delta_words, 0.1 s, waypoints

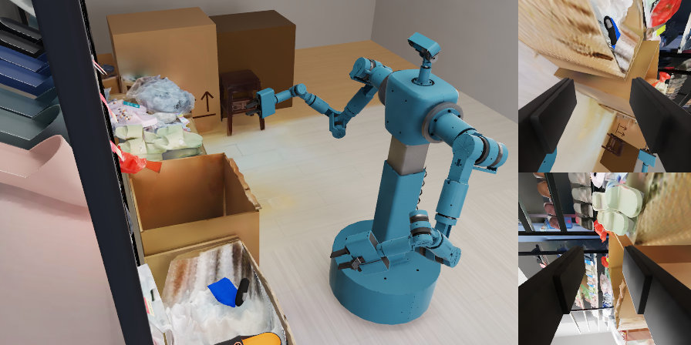R -57 1067 2132, -82 9 -56, 7 100 6, 32. L 268 1118 1107, -77 57 29, -54 -82 20, 45. Base. Camera 1992, 0 56 83, 100 0 0

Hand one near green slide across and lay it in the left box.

R right 0 tipaway 0 open 1 L right 0 close 1 B520500500
